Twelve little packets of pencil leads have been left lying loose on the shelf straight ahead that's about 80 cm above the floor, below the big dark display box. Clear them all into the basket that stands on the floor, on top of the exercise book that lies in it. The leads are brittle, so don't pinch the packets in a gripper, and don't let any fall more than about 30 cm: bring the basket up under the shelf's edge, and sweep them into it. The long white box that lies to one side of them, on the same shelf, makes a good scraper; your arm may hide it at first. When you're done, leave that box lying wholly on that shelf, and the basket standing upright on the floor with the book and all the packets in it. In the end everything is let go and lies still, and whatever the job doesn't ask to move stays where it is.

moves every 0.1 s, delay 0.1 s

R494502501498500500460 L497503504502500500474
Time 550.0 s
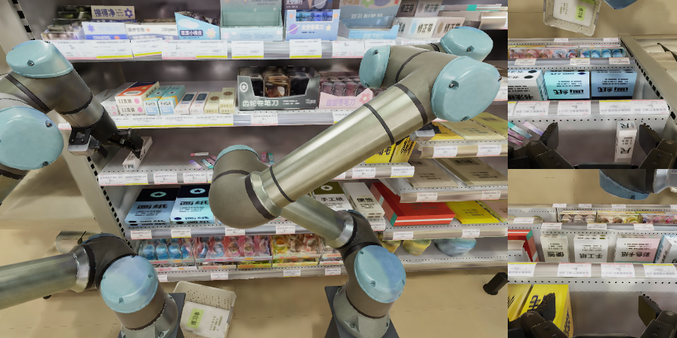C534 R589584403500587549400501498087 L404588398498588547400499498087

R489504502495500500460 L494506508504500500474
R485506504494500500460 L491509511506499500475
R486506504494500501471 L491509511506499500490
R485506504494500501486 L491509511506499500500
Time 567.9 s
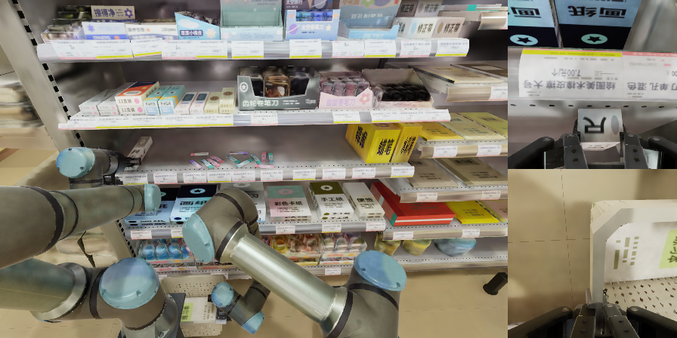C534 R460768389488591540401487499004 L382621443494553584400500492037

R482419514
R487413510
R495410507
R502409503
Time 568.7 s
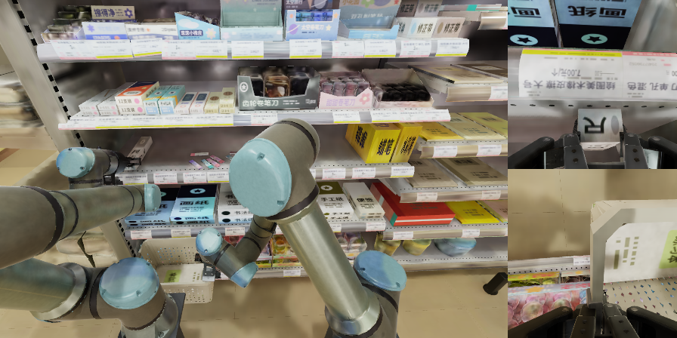C534 R457705393488591540401487499004 L382621443494553584400500492037

R527439486
R527449485
R526459485
R523469487
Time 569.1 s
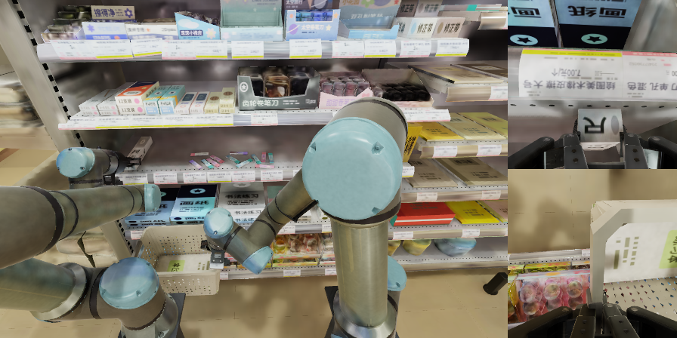C534 R466683388488591540401487499004 L382621443494553584400500492037

R518478490
R511487494
R505495497
R502500499
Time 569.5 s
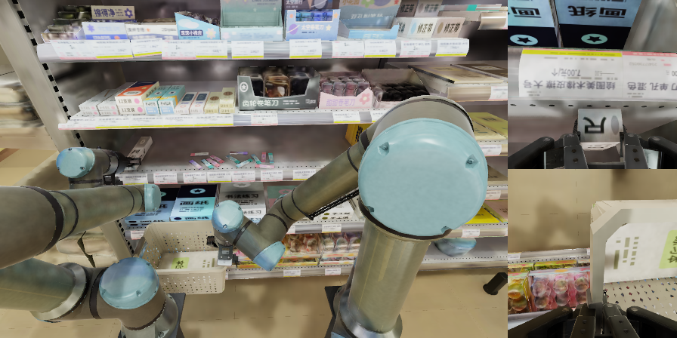C534 R472675384488591540401487499004 L382621443494553584400500492037

hold
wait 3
R501498502 L500499500
R502494503 L500497500498500500490
R504490506 L507497500498503500490
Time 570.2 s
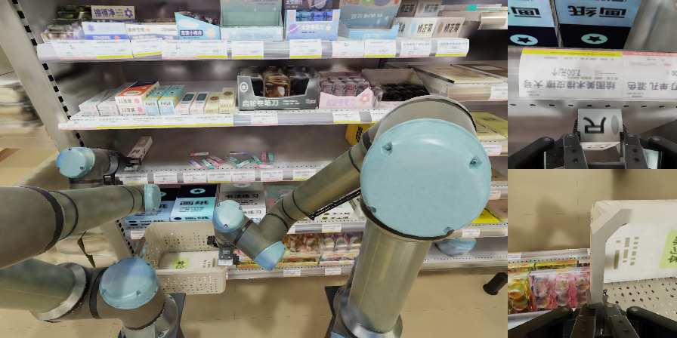C534 R473675384488591540401488498004 L382620443494553584400500492037

R504489507 L513498499499506500490
R504488509 L518501498500509500490
R504489509 L517501498500508500490
R503488509 L517501498500508500490
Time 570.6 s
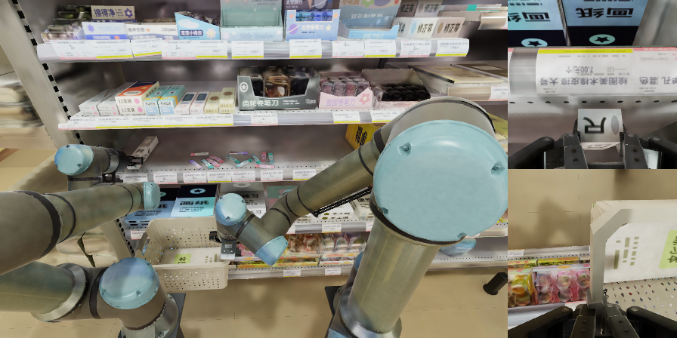C534 R474671387488591540401488498004 L386620442500554584400500500037

R503490508 L515501498500507500490
R503489508 L516502497500508500490
R504490508 L516501497500508500490
R504488509 L517501497500508500490
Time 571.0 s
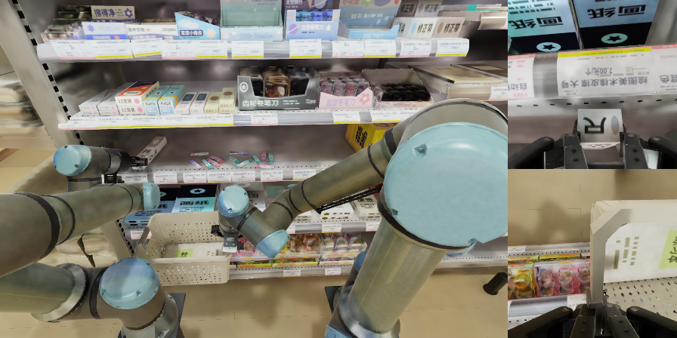C534 R476667390488591540401488498004 L392620442508554584400500509037

R504489509 L516501498500508500490
R504488509 L517501498499508500490
R503490508 L516502498499507500490
R503490509 L516501498500507500490
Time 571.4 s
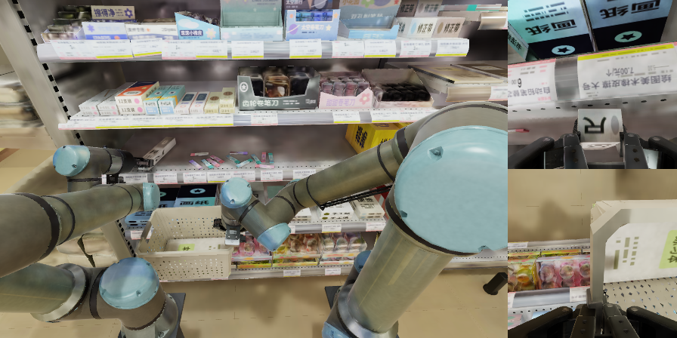C534 R478663393488591540401488498004 L398620441516554582402500519037

R503491509 L516501498500508500490
R504490510 L517501498500508500490
R504490510 L517501498500508500490
R504489510 L517500498500508500490
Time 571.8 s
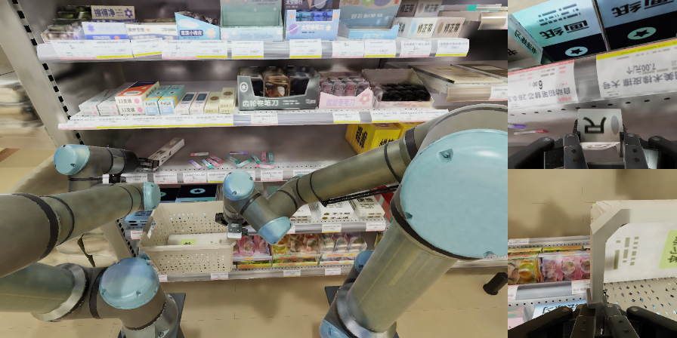C534 R479660396488591540401488498004 L404620440524554581404500528037

R503490509 L516501498500508500490
R503491509 L515501498499507500490
R503492510 L516501499500507500490
R504491511 L517501498500508500490
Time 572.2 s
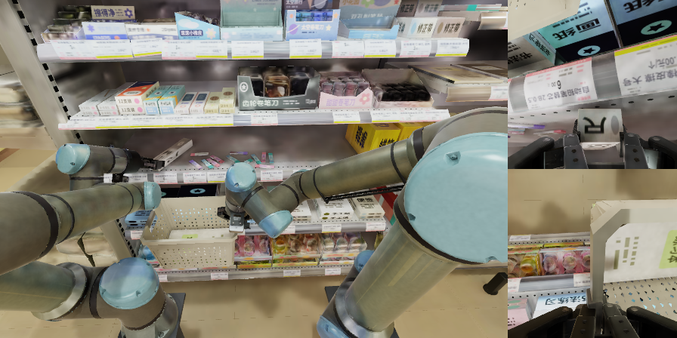C534 R481657399488591540401488498004 L409620439531554578407500537037

R504490511 L518500498500509500490
R504490511 L518501498500509500490
R503491510 L516500498500507500490
R504492510 L516501498500506500490
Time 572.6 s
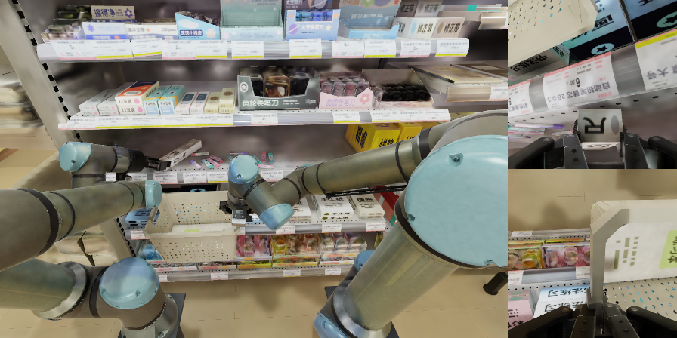C534 R482654403488591540401488499004 L416620439539554574412500547037

R504492511 L516500498500506500490
R504491512 L517501499500506500490
R502492509 L513501499500505500490
R504494507 L513501500
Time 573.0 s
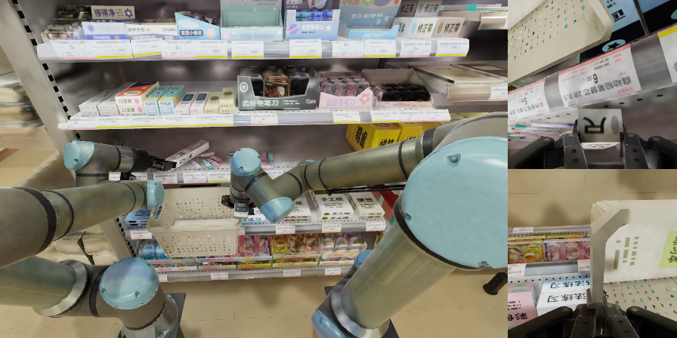C534 R484651407488591540401488499004 L421620438545554571415500553037

R506495507 L514500500
R506496506 L513500500
R509498503 L513501500
R512499501 L514501500
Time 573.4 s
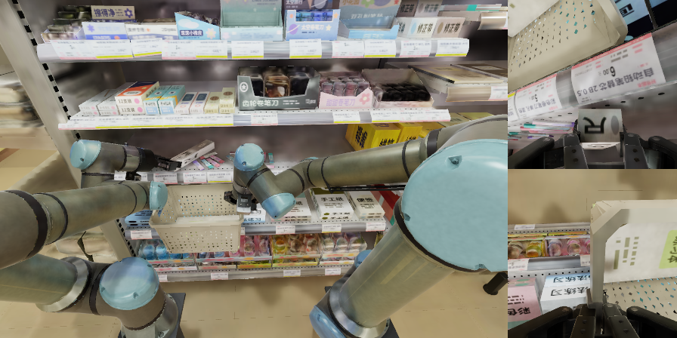C534 R486650409488591540401487498004 L426619438546554571416500555037

R515500500 L517501500
R515500500 L516501499
R515501500 L516501500
R515500500 L516501500
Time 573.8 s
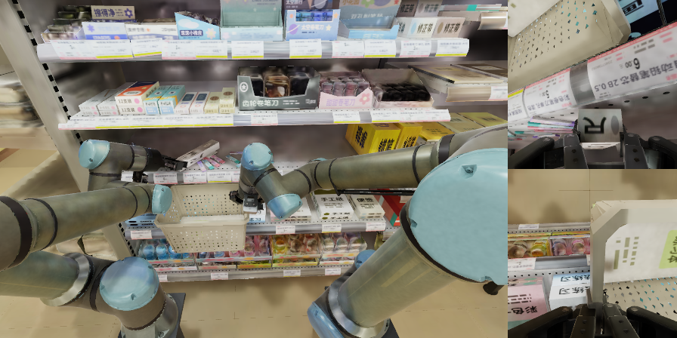C534 R492649410488591540401487498004 L432619438546554571416500555037

R515500500 L517501500
R515500500 L517501500
R510501500 L511501500
R509501500 L511501500
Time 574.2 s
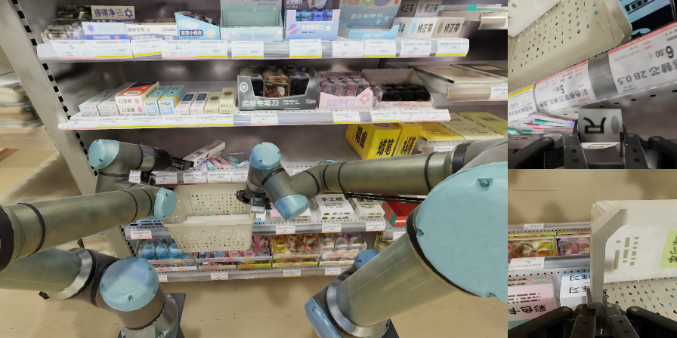C534 R496649410488591540401487499004 L437619438546554571416500555037

R511500500 L512502499
R515500500 L517501499
R515500500 L516501500
R515501500 L516501500
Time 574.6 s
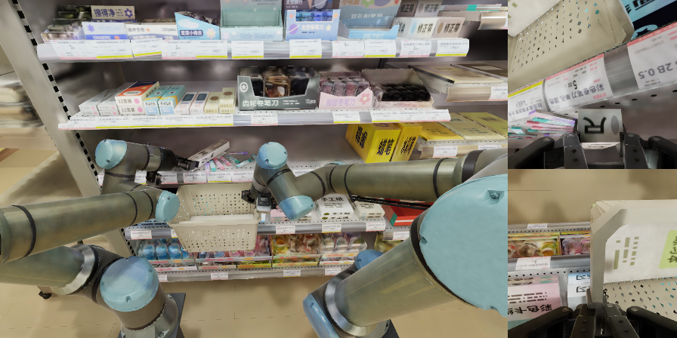C534 R501649410488591540401487498004 L442619438546554571416500555037

R515500500 L516502500
R515501500 L517502500
R515500500 L517502500
R510501500 L511502500
